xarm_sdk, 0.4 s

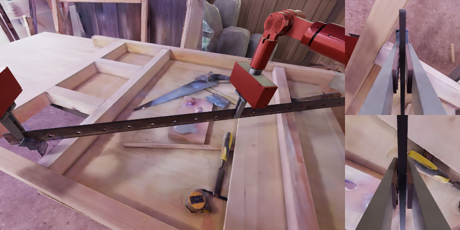R 557 -238 121, -2 6 -100, -98 -20 1, 6. L 421 441 166, 0 6 -100, 98 20 1, 6. Base. Camera 108 -2 532, 73 0 -68, 0 -100 0
right.set_servo_cartesian([556.7, -238.2, 120.5, 179.6, 3.9, -78.6])
right.set_gripper_position(51)
left.set_servo_cartesian([420.6, 441.2, 166.4, 179.2, -3.5, 101.5])
left.set_gripper_position(51)
base.move(0.0, 0.0, 0.0)

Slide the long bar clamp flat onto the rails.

right.set_servo_cartesian([553.9, -241.9, 122.5, 180.2, 3.9, -77.9])
right.set_gripper_position(0)
left.set_servo_cartesian([416.5, 437.5, 165.2, 179.9, -3.1, 101.7])
left.set_gripper_position(0)
base.move(4.7, 6.9, -0.4)
